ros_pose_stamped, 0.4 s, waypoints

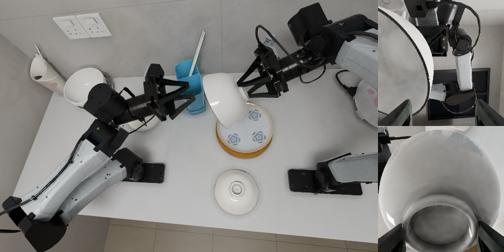R 191 -62 267, -23 89 -39, 6 -39 -92, 64. L 148 86 317, 26 -96 8, -1 8 100, 55. Camera -114 -9 727, 39 18 -90, 8 -98 -16
right_pose: {position: {x: 0.1913, y: -0.0619, z: 0.2673}, orientation: {x: -0.829, y: -0.091, z: 0.082, w: 0.545}}
right_gripper: {position: 0.0643}
left_pose: {position: {x: 0.1480, y: 0.0856, z: 0.3175}, orientation: {x: 0.671, y: 0.093, z: 0.094, w: 0.729}}
left_gripper: {position: 0.0554}

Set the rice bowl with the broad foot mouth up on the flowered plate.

right_pose: {position: {x: 0.1870, y: -0.0609, z: 0.2844}, orientation: {x: -0.811, y: -0.109, z: 0.073, w: 0.571}}
right_gripper: {position: 0.0238}
left_pose: {position: {x: 0.1464, y: 0.0863, z: 0.3255}, orientation: {x: 0.662, y: 0.086, z: 0.102, w: 0.737}}
left_gripper: {position: 0.0562}
